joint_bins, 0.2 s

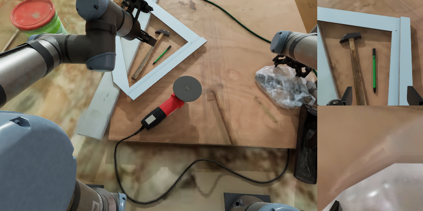R joints -100 -124 -94 -52 90 28, 613 -549 2, 0 1 -100, -62 -78 0, 88. L joints -89 -100 -112 -28 70 30, 618 89 201, 47 -33 -82, -57 -82 0, 74. Camera 71 -3 752, 42 4 -91, 5 -100 -2

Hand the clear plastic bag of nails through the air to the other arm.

130 132 121 131 128 130 255 128 128 128 128 128 128 217
